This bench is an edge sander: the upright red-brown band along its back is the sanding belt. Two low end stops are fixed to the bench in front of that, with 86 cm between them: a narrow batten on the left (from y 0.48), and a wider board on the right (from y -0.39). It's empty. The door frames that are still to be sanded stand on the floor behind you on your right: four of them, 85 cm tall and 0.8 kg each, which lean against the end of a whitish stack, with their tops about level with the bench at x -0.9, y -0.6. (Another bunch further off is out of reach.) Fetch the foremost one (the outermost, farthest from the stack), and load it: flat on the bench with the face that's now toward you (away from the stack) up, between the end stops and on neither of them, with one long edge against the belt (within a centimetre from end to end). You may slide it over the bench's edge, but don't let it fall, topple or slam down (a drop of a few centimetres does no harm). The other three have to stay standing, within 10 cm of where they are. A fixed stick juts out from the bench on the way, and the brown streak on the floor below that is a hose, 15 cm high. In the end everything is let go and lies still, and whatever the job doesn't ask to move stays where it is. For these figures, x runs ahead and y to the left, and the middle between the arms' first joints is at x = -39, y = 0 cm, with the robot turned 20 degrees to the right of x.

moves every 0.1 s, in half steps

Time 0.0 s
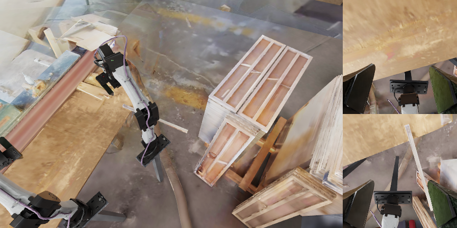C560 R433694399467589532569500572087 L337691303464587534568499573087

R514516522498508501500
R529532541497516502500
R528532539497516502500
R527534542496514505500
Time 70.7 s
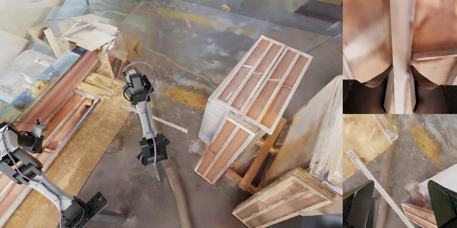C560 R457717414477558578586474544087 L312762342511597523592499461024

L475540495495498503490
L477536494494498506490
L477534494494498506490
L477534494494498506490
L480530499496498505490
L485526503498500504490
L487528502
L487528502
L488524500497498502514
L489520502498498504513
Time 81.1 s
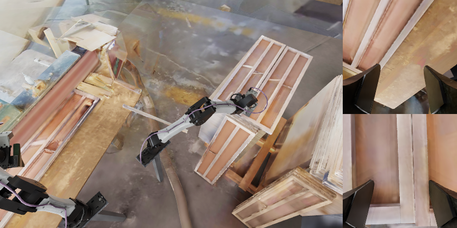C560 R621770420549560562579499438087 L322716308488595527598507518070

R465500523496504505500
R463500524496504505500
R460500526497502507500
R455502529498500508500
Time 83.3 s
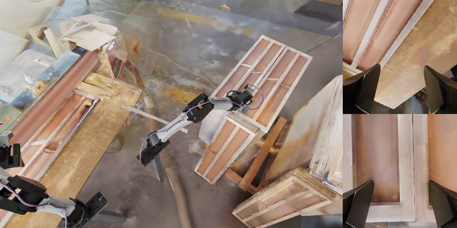C560 R615769423549564560578500437088 L322716308488595527598507518070

R499420472
R490390463
R465364461504502495500
R445352467506502491500
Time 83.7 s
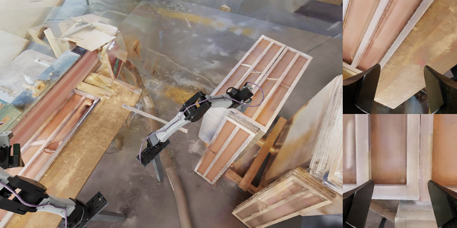C560 R606759421543567561579505439088 L322716308488595527598507518070

R444356472505506485500
R449372476502508482500
R450392482501510483500
R451406484499512484500
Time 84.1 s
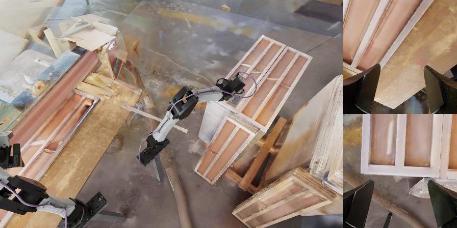C560 R588740424540565565582507443088 L322716308488595527598507518070

R475428480496516483500
R504446476495520482500
R528462470495522482500
R539474465495522482500
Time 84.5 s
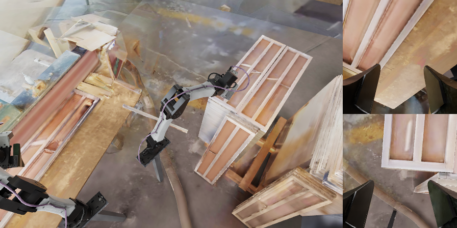C560 R578734427538565566583508444088 L322716308488595527598507518070

R544476464495520482500
R545468466497520481500
R545462471497518478500
R544460472497518478500
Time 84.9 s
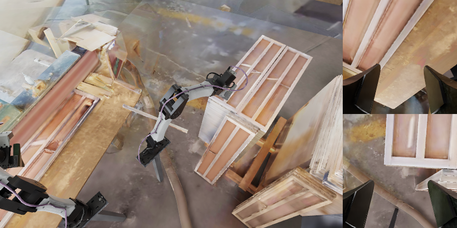C560 R575734427538566565582509444088 L322716308488595527598507518070

R544462472497518478500
R549466468497518478500
R555470467497520478500
R559472466497520478500
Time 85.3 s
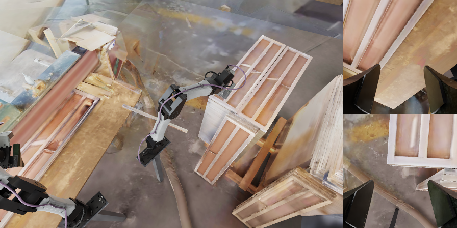C560 R574733427538566565582508444088 L322716308488595527598507518070

R561474465497518478500
R560472468497518478500
R560472468497518478500
R555472471499516479500
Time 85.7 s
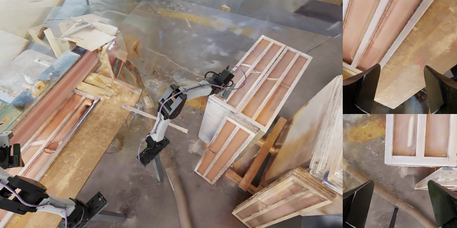C560 R575733426541566563581506442088 L322716308488595527598507518070

R550472477500512481500
R540476484502510484500
R526482493502504489500
R513488501500500493500
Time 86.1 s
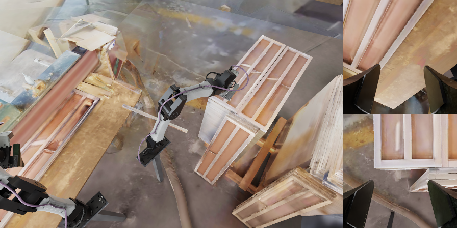C560 R580730424548563561578501437087 L322716308488595527598507518070

R505492504
R502496503
R501494504
R501496504
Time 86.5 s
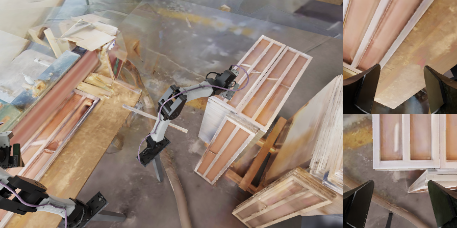C560 R581730424549563561578500437087 L322716308488595527598507518070

R501496504
hold
R497504502
R496508501
